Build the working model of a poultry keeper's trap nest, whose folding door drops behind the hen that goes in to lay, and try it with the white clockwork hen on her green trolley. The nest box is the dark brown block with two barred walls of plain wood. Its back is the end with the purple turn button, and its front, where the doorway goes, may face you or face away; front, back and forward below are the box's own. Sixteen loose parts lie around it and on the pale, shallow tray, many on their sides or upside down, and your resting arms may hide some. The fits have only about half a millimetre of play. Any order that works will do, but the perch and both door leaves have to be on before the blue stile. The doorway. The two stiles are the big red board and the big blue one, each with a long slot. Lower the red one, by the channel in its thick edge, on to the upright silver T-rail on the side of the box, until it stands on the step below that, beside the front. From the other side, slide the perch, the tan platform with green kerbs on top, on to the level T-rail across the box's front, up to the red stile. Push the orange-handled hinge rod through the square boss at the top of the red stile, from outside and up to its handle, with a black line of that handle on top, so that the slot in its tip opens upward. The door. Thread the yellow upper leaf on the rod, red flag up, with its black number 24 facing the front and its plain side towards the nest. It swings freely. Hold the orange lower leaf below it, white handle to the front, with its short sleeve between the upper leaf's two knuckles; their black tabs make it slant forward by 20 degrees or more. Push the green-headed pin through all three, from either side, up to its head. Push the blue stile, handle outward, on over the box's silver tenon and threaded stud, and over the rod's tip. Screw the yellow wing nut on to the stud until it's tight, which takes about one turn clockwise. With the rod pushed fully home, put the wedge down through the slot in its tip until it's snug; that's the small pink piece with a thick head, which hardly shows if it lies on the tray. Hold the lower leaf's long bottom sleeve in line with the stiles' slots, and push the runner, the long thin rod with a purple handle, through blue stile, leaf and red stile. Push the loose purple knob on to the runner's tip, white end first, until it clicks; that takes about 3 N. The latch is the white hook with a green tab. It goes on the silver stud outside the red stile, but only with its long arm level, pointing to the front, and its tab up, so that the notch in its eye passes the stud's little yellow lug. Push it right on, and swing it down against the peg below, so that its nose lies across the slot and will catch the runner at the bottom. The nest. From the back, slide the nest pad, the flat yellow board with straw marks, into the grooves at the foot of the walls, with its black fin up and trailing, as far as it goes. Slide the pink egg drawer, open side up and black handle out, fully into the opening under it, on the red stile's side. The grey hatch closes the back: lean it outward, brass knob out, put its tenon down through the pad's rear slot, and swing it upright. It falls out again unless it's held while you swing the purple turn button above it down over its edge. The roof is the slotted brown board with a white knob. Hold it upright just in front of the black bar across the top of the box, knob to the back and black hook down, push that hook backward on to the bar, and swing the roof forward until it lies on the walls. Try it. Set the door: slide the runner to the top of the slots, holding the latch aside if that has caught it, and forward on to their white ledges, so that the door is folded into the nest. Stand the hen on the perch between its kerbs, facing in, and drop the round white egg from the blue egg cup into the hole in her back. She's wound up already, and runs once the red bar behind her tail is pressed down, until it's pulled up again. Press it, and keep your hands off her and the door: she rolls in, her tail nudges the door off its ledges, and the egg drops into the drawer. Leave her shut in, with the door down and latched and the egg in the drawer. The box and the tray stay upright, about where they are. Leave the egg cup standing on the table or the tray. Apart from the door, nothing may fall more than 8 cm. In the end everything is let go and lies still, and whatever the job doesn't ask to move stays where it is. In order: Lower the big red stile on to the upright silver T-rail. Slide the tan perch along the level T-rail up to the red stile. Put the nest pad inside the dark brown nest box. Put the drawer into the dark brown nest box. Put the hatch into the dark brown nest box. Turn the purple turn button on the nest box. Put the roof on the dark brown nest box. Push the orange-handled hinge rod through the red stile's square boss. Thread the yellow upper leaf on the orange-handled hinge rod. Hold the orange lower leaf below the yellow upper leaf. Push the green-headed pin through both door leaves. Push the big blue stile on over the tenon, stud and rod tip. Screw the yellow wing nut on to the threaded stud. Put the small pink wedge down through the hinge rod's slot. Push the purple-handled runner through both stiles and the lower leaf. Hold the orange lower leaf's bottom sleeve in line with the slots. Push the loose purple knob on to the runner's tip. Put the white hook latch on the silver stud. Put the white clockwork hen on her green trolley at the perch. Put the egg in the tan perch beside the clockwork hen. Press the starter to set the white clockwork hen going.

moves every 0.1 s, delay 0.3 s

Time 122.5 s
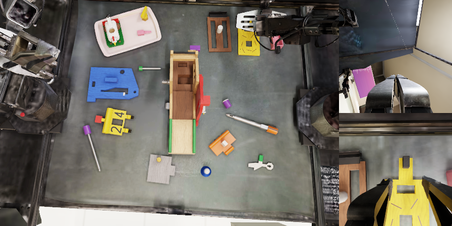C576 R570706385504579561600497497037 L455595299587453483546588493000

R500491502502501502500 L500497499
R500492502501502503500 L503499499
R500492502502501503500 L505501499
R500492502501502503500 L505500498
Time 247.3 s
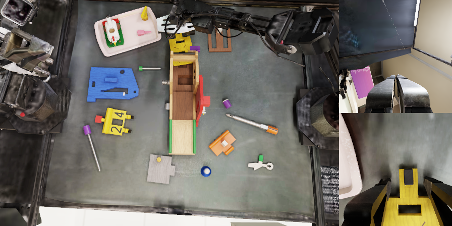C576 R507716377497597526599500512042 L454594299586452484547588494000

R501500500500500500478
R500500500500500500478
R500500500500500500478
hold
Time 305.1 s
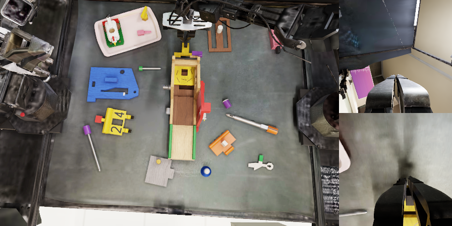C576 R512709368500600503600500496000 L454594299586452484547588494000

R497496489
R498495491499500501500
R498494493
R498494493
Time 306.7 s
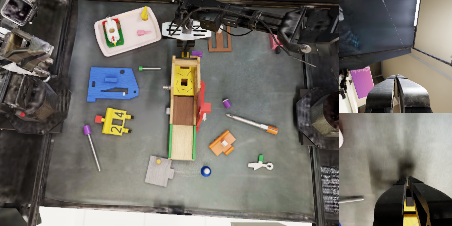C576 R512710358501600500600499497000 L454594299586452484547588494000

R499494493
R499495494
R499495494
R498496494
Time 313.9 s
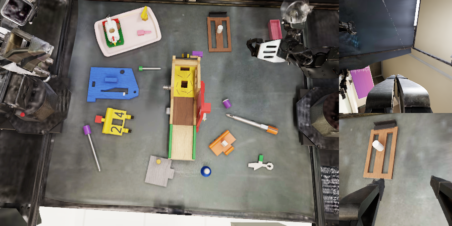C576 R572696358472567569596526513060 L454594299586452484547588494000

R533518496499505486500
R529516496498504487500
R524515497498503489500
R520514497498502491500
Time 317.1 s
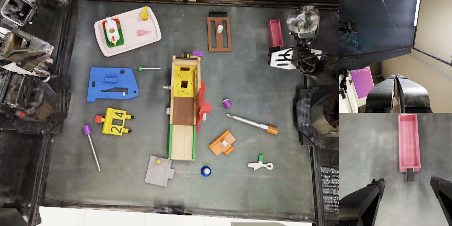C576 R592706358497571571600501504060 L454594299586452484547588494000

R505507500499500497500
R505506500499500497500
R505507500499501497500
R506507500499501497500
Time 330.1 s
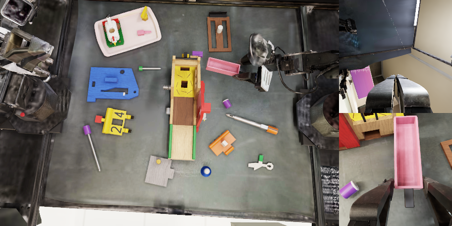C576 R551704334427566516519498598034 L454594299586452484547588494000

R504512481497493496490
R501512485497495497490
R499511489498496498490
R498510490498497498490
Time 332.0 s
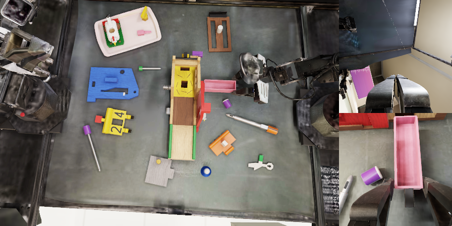C576 R549711325430571503505500600034 L454594299586452484547588494000

hold
R497503501
R495507500500500499490
R493507500
R493507500499501499490
R495505501
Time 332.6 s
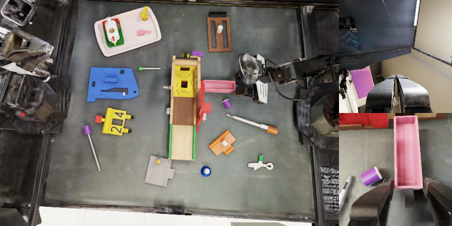C576 R548712325430571503505500600034 L454594299586452484547588494000

R495503501
R495502500
R494500500
R495500500
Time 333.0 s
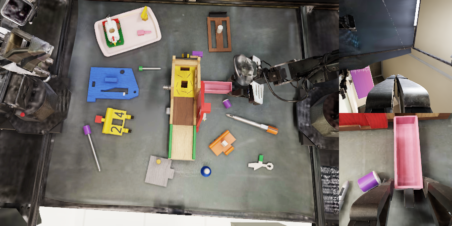C576 R546714325431572503505500600034 L454594299586452484547588494000

R497500500
hold
hold
hold
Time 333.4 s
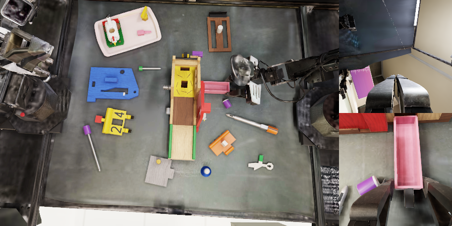C576 R545714325431572503505501600034 L454594299586452484547588494000

hold
R498499500
R496499501
R496499501
R496500501499500500490
R496500500
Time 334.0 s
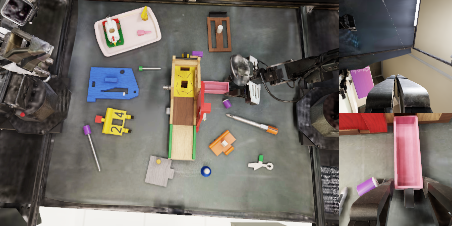C576 R544714325431572503505500600034 L454594299586452484547588494000

R497500500
R497500500
R496500501
R495500500
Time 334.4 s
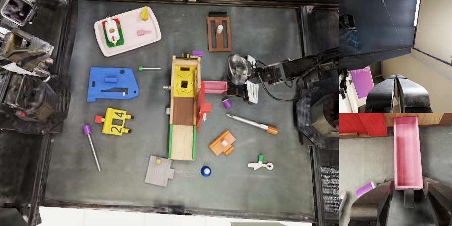C576 R543714326431572503505501600034 L454594299586452484547588494000

R500500500
R500500500
hold
hold
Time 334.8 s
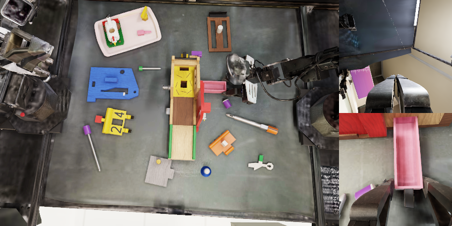C576 R542714326431572503505501600034 L454594299586452484547588494000

R505500499
R509500499499500499490
R512500498
R513499499
R512499499
R507500499
R502501499
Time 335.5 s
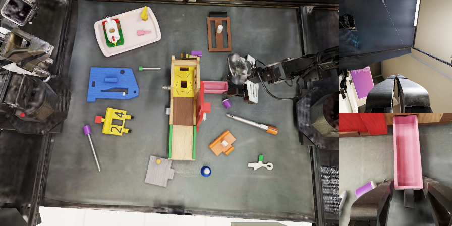C576 R544714326431573502504501600034 L454594299586452484547588494000

R500501499
R498502499
R499501499
hold
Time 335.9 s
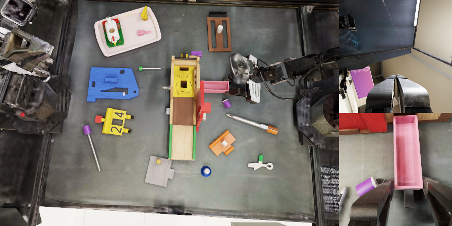C576 R544714326431572502505501600034 L454594299586452484547588494000

hold
hold
R498500501
R497500501
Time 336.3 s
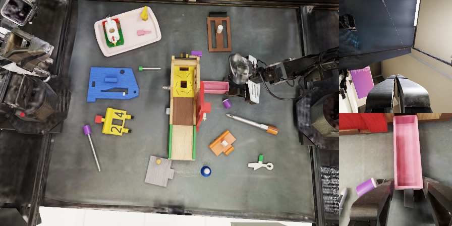C576 R544714326432573502505502600034 L454594299586452484547588494000

R496500500
R496501500
R496500501500499500490
R496500501
R496500501
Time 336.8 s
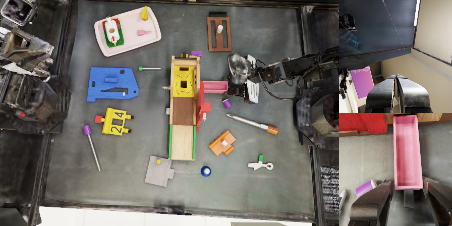C576 R543714326431573502504501600034 L454594299586452484547588494000

R496500501
R500500500
hold
hold
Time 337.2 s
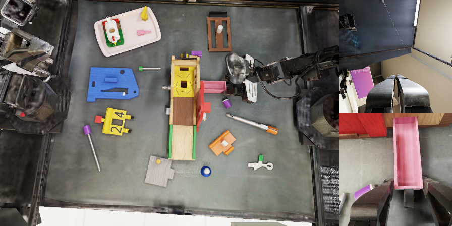C576 R542714326432573502504501600034 L454594299586452484547588494000

hold
R504500498
R508500498
R511501497
R512501496499500499490
R509500497
R505500499
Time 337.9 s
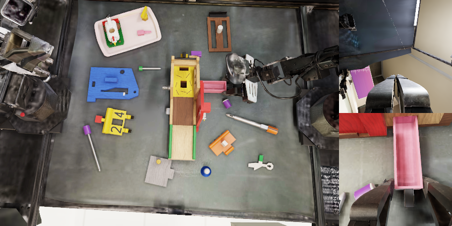C576 R543714326431573502504501600034 L454594299586452484547588494000

R502501501
R500502501
R498501501
R498501501
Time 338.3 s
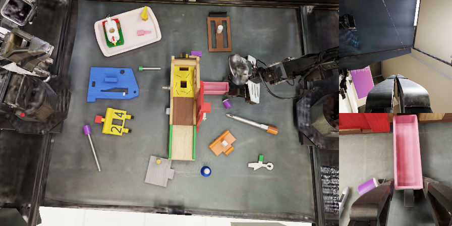C576 R544714325432573501503502600034 L454594299586452484547588494000

hold
hold
hold
hold
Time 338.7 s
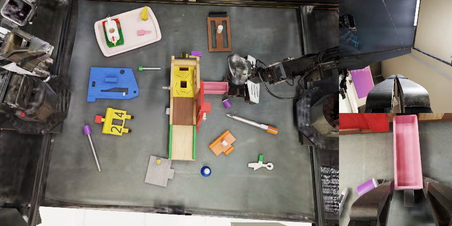C576 R544714325432573501504502600034 L454594299586452484547588494000

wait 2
R498500501
R498501500
R497500500
R497501500
R500500500
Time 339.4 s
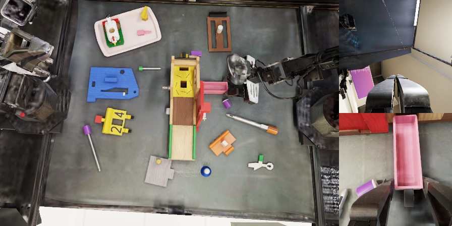C576 R543715325432574501504502600034 L454594299586452484547588494000

R500500500
hold
hold
R504499500
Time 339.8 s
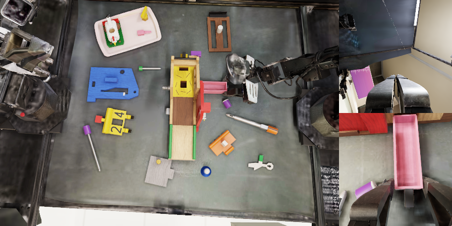C576 R543715326432574501504502600034 L454594299586452484547588494000

R506497501
R509497501
R509496501499501500490
R506499500
R503500500
R500501500
R499501500
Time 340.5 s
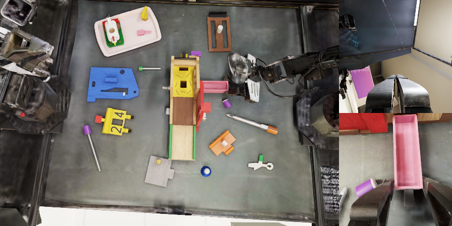C576 R544714326432573501503502600033 L454594299586452484547588494000

hold
hold
hold
hold
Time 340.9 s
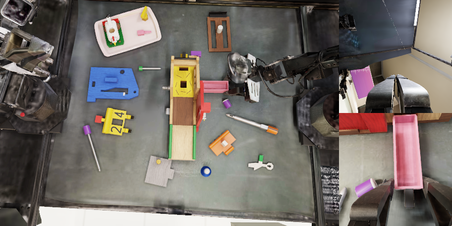C576 R544714326432574501503502600033 L454594299586452484547588494000

hold
hold
hold
hold
hold
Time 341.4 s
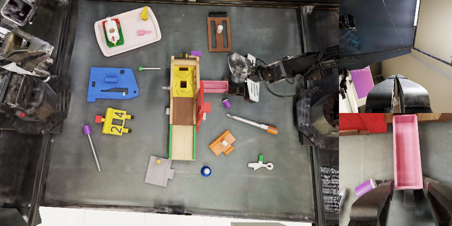C576 R544714326432574501504502600033 L454594299586452484547588494000

R498500500
R497500501
R496500500
R496500500
R496501500
R495500501
R496500501
R495499501
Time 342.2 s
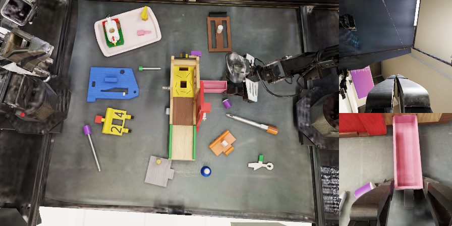C576 R542714326433574501504502600033 L454594299586452484547588494000

R494499501
R500500500
R500500500
hold
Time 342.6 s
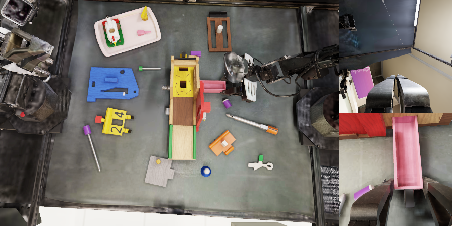C576 R541714327433574501504502600033 L454594299586452484547588494000

hold
R505500500
R508500500
R511501499499499500490
R512501499
R511501500
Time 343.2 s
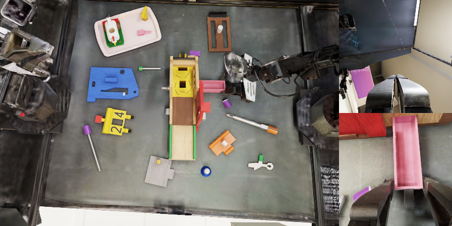C576 R542714326432574501504502600033 L454594299586452484547588494000

R505500500
R501501500
R500501499
R498501499
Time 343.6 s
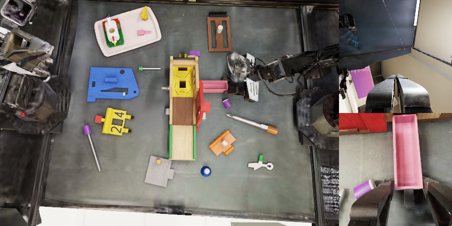C576 R543714327432574500503503600033 L454594299586452484547588494000

R499502499
hold
hold
hold
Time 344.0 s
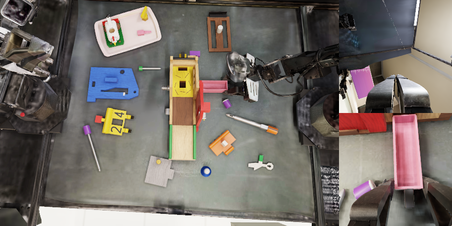C576 R543714326432574500503503600033 L454594299586452484547588494000

R503501501
R506501501
R507501501
R505502501
R502502500
R500502500
R498502499
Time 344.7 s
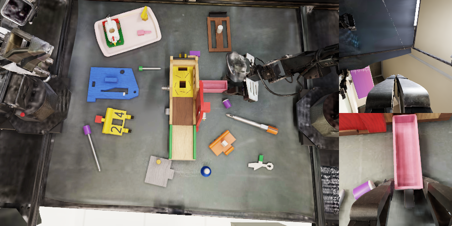C576 R543714327432574500503503600033 L454594299586452484547588494000

R499502500
hold
hold
hold
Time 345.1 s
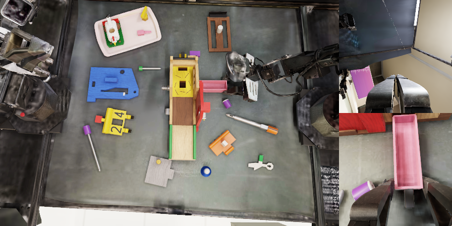C576 R543715327432574500504503600033 L454594299586452484547588494000

R499501500499499500490
R497501500
R497501499
R500500500
R500500500
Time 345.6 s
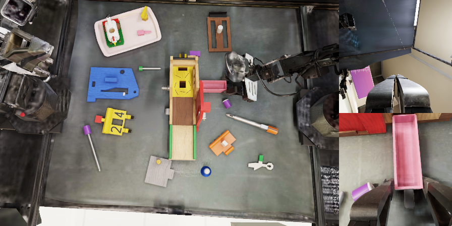C576 R542715327432574499503503600033 L454594299586452484547588494000

R501500500
R502499501
R502498500
R502498500
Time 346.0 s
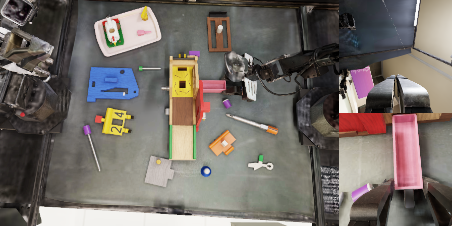C576 R542715327432574499503504600033 L454594299586452484547588494000

R502498501
R501498502
R501497502
R501498501
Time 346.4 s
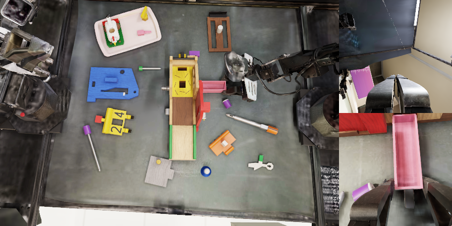C576 R542715327433574499502504600033 L454594299586452484547588494000

R505497500
R507496500
R510495500501502500490
R510496500
R506499500
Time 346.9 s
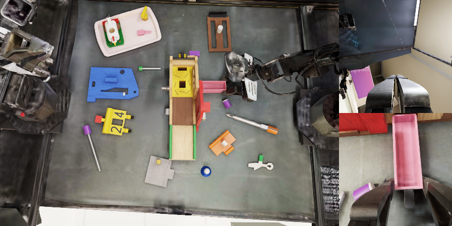C576 R542714326432574499502504600033 L454594299586452484547588494000

R502500500
R500500500
R498501500
hold
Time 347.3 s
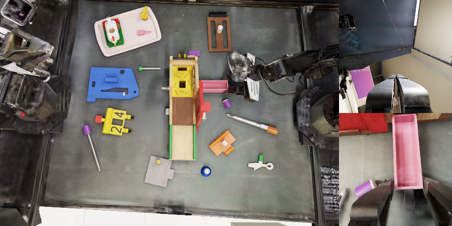C576 R543713327432574500503503600033 L454594299586452484547588494000

hold
hold
hold
R502499500499500500490
